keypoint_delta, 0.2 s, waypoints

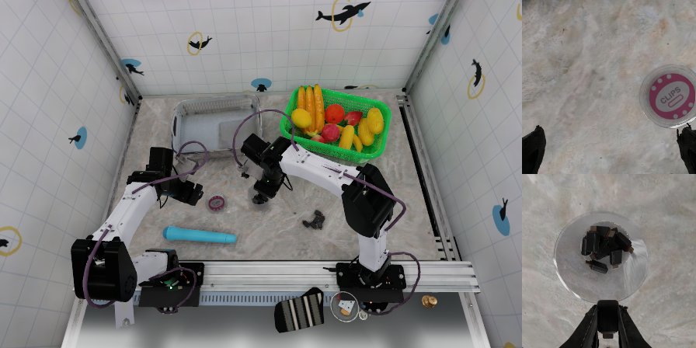R -25 860 420, -14 99 6, 48 1 88, 13. L -286 873 436, 17 91 36, 91 0 -42, 92. Camera 971, -5 87 49, 100 5 0

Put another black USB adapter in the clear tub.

R452521524537503498527503473 L500500500504500498496500502
